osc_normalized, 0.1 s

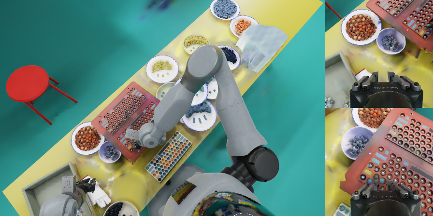R 397 -4 105, 31 16 -94, 61 -79 6, 21. L 379 258 183, 26 -22 -94, -65 -76 0, 23. Camera 154 26 1148, 25 -24 -94, -68 -73 0

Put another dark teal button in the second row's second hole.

[0.000, 0.000, 0.000, 0.000, 0.000, 0.000, 0.42, 0.000, 0.000, 0.000, 0.000, 0.000, 0.000, 0.50]
